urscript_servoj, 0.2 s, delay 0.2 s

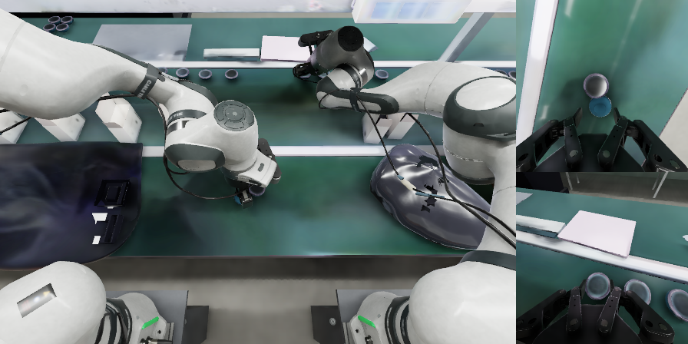R joints -28 84 55 -65 -86 152 28, 867 -194 26, 58 15 -80, 25 -97 -1, 53. L joints 40 44 -68 -143 71 136 -16, 342 52 34, 1 2 -100, -94 -33 -1, 69. Camera 62 3 704, 46 -1 -89, -1 -100 0
servoj([-0.4840, 1.4593, 0.9584, -1.1358, -1.5021, 2.6598, 0.4935]) # right
rq_move(102) # right
servoj([0.6992, 0.7619, -1.1903, -2.5025, 1.2389, 2.3662, -0.2750]) # left
rq_move(56) # left

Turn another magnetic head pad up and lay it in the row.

servoj([-0.4421, 1.4850, 0.9350, -1.0714, -1.4862, 2.6907, 0.4796]) # right
rq_move(219) # right
servoj([0.6376, 0.8052, -1.1115, -2.4798, 1.2882, 2.3944, -0.3135]) # left
rq_move(55) # left
